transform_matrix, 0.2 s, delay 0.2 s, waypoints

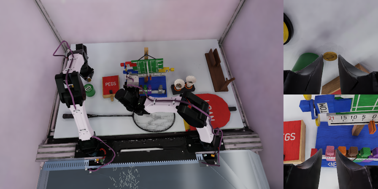R 326 85 127, 96 1 -28, -1 -100 -4, 23. L 444 372 50, 18 25 -95, 74 -67 -3, 25. Camera -184 38 978, 47 -1 -88, -4 -100 -2
right matrix: 0.284 -0.005 0.959 0.326 -0.038 -0.999 0.006 0.085 0.958 -0.038 -0.284 0.127; gripper: 0.023
left matrix: 0.643 0.744 0.181 0.444 0.702 -0.667 0.250 0.372 0.307 -0.033 -0.951 0.050; gripper: 0.025

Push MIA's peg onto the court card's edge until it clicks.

right matrix: 0.287 -0.032 0.957 0.337 -0.064 -0.998 -0.014 0.083 0.956 -0.057 -0.289 0.126; gripper: 0.022
left matrix: 0.486 0.718 0.498 0.431 0.537 -0.695 0.478 0.373 0.690 0.035 -0.723 0.117; gripper: 0.013
